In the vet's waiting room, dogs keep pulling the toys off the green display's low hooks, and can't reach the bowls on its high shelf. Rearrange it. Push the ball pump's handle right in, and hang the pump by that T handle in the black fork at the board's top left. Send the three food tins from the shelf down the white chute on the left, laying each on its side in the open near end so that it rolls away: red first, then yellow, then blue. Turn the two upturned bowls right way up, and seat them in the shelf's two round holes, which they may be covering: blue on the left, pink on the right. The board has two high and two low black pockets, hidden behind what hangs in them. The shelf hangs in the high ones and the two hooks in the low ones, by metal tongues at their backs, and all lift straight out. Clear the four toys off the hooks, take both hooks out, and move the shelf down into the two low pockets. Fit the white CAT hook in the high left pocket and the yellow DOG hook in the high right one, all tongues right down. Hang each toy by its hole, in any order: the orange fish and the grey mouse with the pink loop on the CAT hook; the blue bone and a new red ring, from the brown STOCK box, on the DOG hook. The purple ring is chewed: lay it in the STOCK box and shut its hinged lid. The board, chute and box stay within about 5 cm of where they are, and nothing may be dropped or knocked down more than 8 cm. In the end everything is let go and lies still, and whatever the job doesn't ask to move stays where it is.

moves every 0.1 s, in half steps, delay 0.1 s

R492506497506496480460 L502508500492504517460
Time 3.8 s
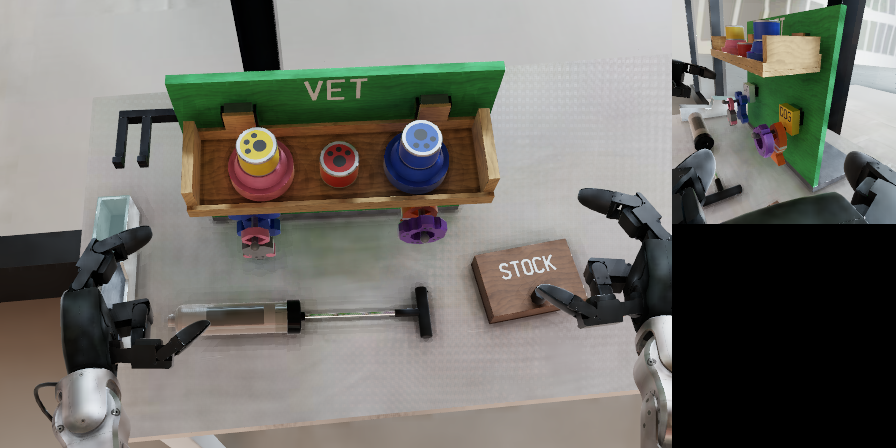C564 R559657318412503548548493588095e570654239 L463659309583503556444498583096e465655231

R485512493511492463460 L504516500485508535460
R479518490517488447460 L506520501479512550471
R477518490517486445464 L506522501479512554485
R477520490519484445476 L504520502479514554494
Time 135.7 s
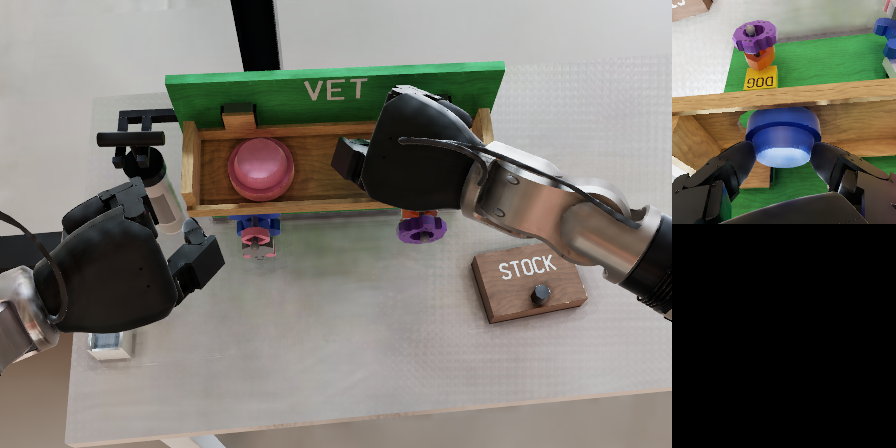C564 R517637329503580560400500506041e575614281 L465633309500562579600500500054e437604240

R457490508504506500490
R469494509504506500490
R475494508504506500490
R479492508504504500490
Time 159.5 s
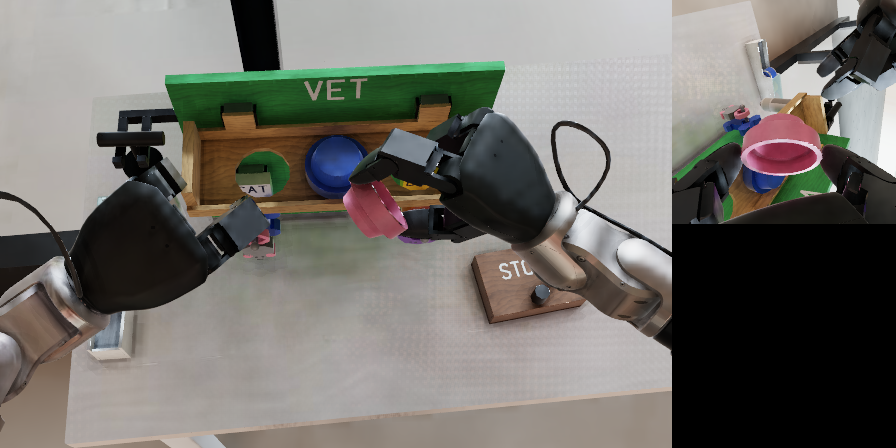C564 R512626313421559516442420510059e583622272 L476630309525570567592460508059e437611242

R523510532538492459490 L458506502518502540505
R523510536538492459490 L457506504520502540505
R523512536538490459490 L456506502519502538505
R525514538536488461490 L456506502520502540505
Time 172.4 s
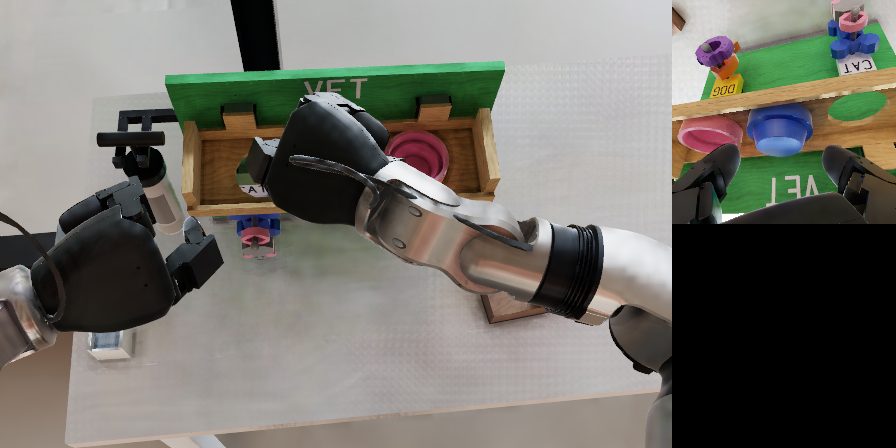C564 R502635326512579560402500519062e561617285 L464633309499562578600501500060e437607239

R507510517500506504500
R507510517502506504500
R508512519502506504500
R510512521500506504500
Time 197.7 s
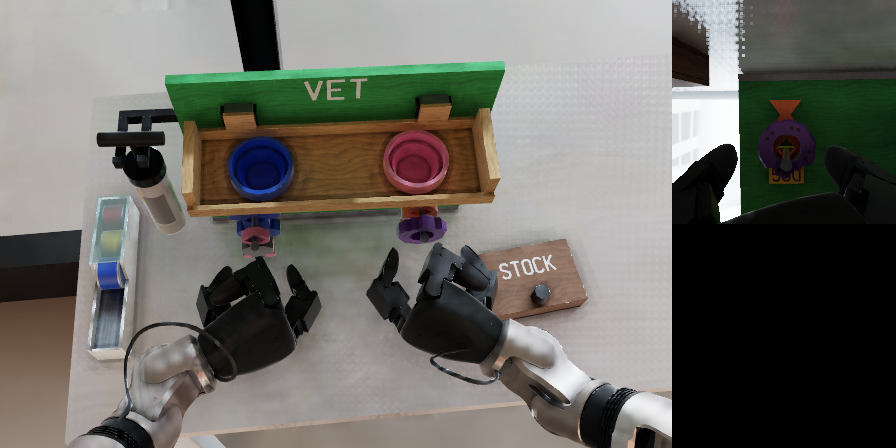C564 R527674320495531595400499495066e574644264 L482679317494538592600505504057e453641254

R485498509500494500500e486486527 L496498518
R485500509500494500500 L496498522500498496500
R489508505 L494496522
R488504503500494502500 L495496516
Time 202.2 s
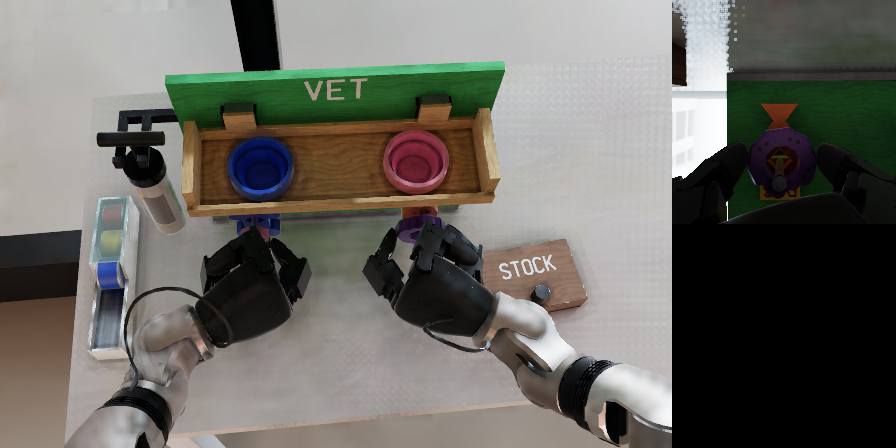C564 R526675327494531595400500493051e569643268 L481679325492537592600503507033e458642259

L504502498
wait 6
L502496498
L504490498
R500494500 L505488488
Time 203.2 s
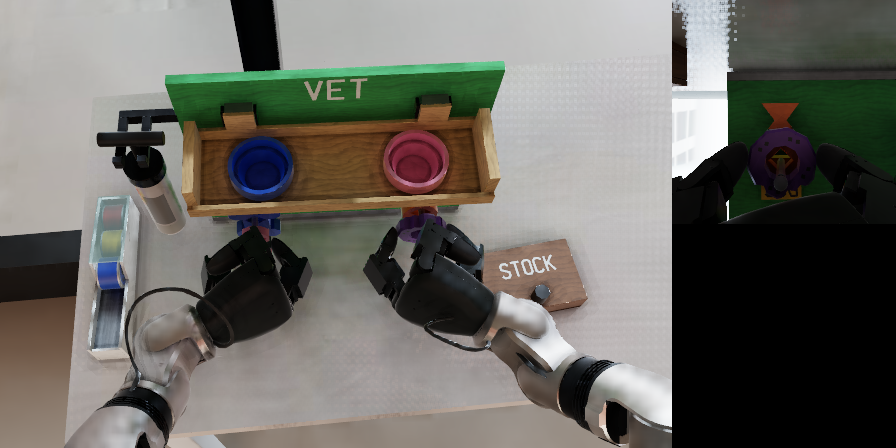C564 R526675327494531595400500494051e569643268 L481679325492537592600503507033e458642259

R500488498 L502490478
R496484496 L502494458
R493484493 L505498442
R492490477 L511500451493488485490
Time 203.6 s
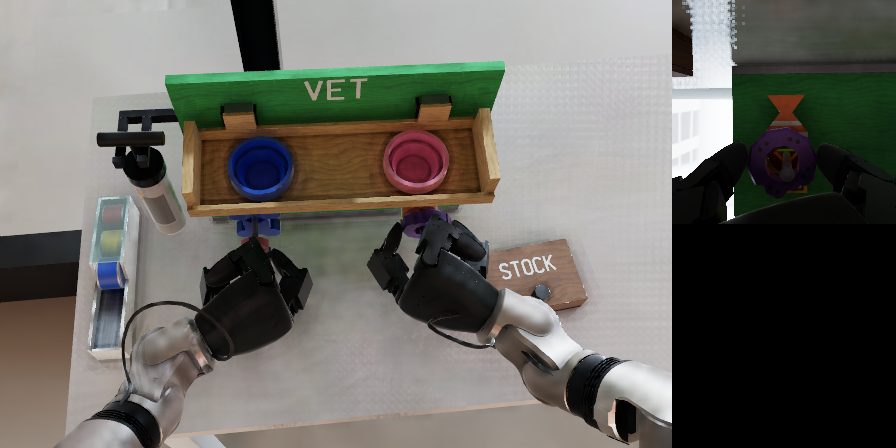C564 R527673327495531595400500495051e571641269 L481678320492539592600503508033e454641255

R493496463 L513500467486476473490
R493502445496498504490e522488496 L512498483481468462490
R492506433491500505490e521490494 L501496490478464460490
R493512447475510514490 L501498492478462460490
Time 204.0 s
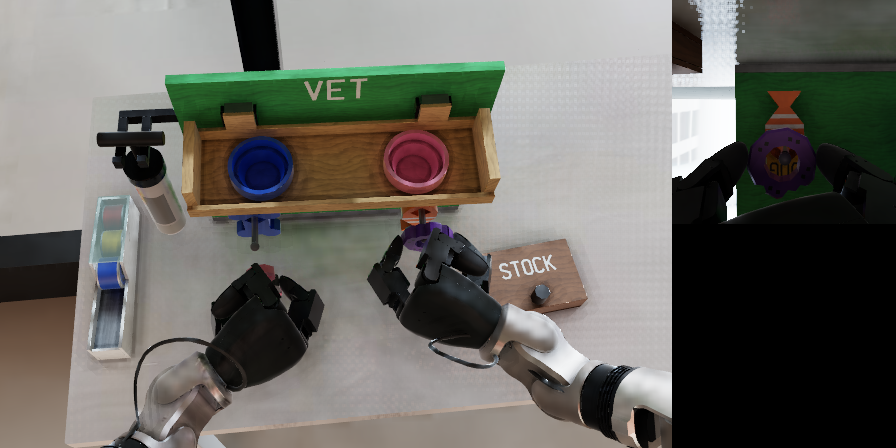C564 R527672321495532595400500495051e574640268 L484680313487549586597490521033e451642250

R493516465460518520490 L505500492476464460490
R492520477452522524490 L503502492476462460490
R495522484450524524490 L503500492478462458490
R495518486449524526490 L503500492478462458490
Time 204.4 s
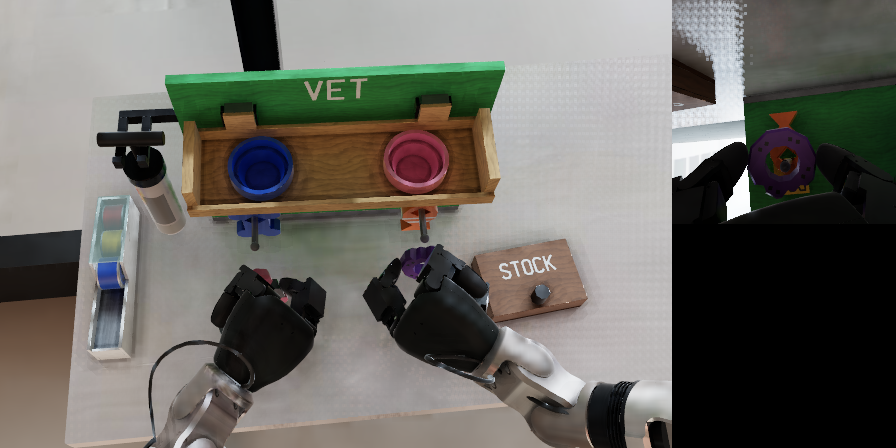C564 R526674316500551586401489507051e577639267 L485681311483565574586473544033e452644247

R495518486449524526490 L503500492478464460490e507510491
R495518484449524526490 L503500492476464460490
R495518486450524524490 L503502490476464460490
R495516486449524526490 L505504488476464458490
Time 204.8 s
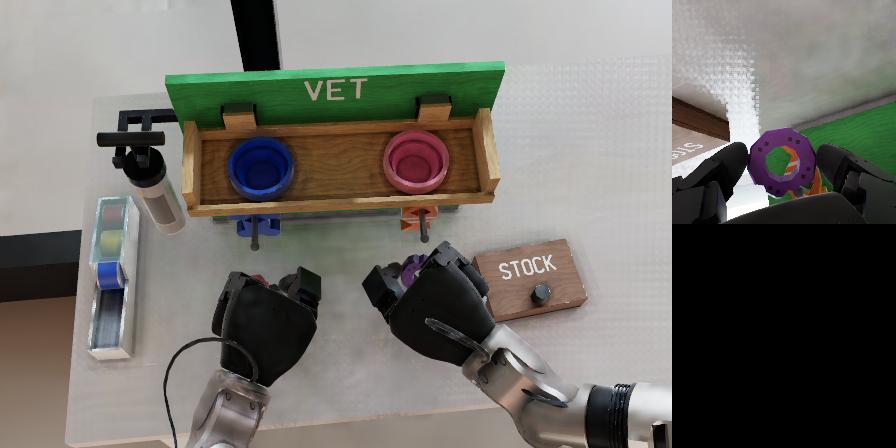C564 R526677314503575567406480527051e577639267 L486682310485579559566463566033e454647245

R495516486449524526490 L503502490478462460490
R493516483449524526490 L503500490478462460490
R491516485449524526490 L501500490476462460490
R491516485449524526490 L501502490476464460490
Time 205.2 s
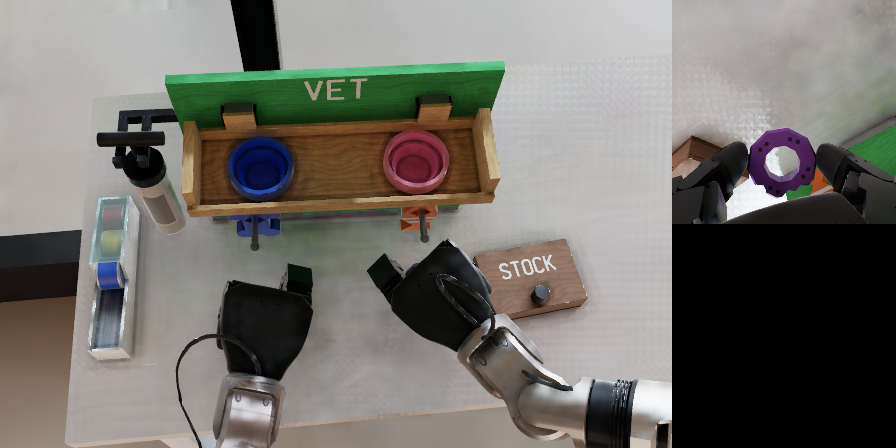C564 R526680312500591541415478548051e577639266 L487683308495590543539462584033e458650243

R493516485451524526490 L501502488478464460490
R493514485451522526490 L503504488477464462490
R491514485451522526490 L503502488475464462490
R493516485449524526490 L503502490475464462490
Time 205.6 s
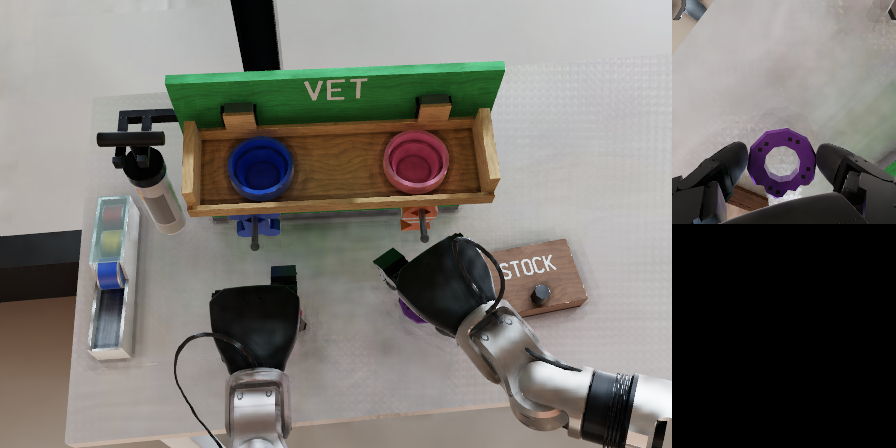C564 R525683310490599513427484566051e576640266 L488684306510595529511470595033e462652242

R493516485449524526490 L501504488476464460490
R495520488456522524490 L499506488478464460490
R495524489460518520490 L501504486478464460490
R497532494475512514490 L501510488479468464490
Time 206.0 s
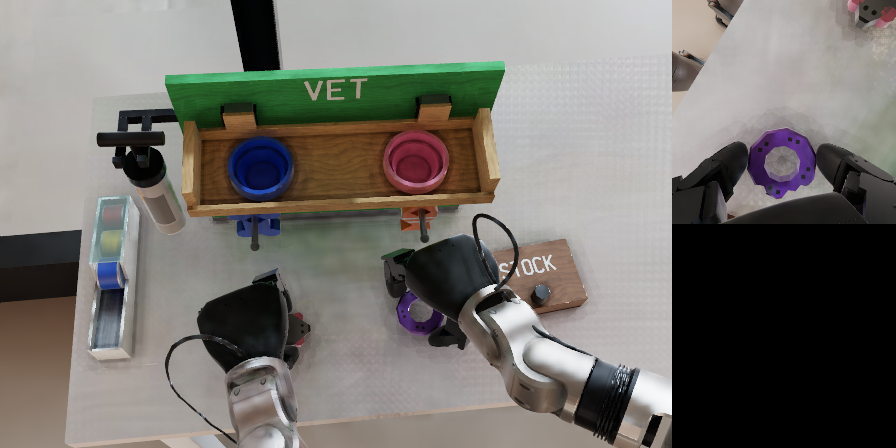C564 R525686308477596488439495579051e575642266 L489686304528594518484486598033e466655241

R496534496487504507490 L501516490481470468490
R498524498498500502521 L499526494488482483490
R498510498500498502521 L496532496495492493490
R496504496500498502514 L498522498500500500522
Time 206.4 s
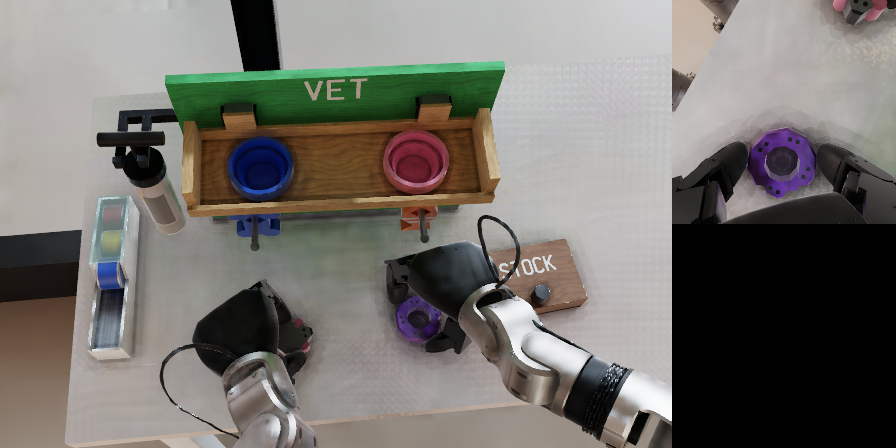C564 R525691308472594481443499582054e573643265 L489689303541590514467500594033e470656241

R495502493500498502511 L500508498502500500522
R496502496500498500508 L502500500502500500518
R494500495500498500507 L502498498502500500511
R494500495500498500506 L502500498500502500508
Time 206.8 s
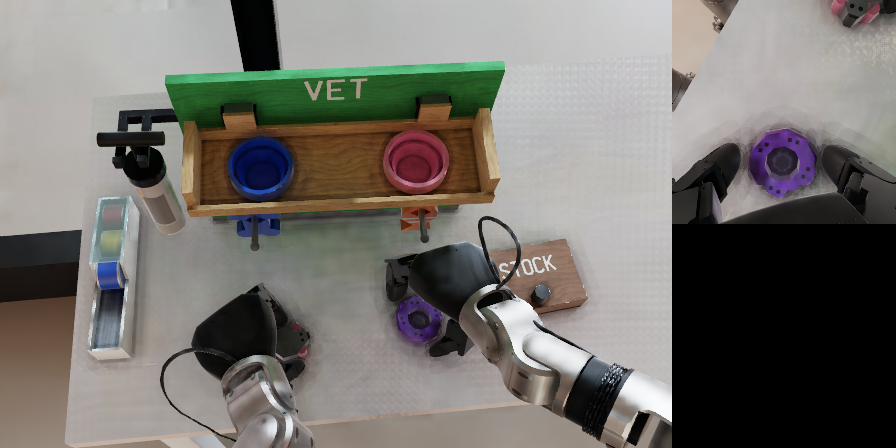C564 R525691308472594481443499582061e573643265 L489691303541590514467501594041e471656240

R494500495500498500505 L502498498500502500507
R494500495500498500505 L504498498500502500506
R494500495500498500505 L504498498502502500506
R496500496500498500505 L502498498502502500506
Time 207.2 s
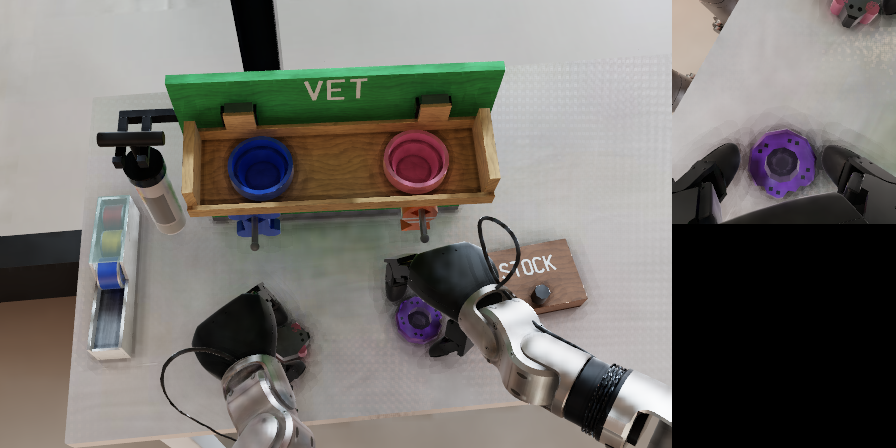C564 R525691308472594481443499582062e573643265 L489691303541590513467501594044e471656240

R496500496502498500505 L502498498502502500505
R496500496502498500505 L502498498502502500505
R498502496500498500505 L502498498502500500505
R498500498500498500505 L502498498502500500505
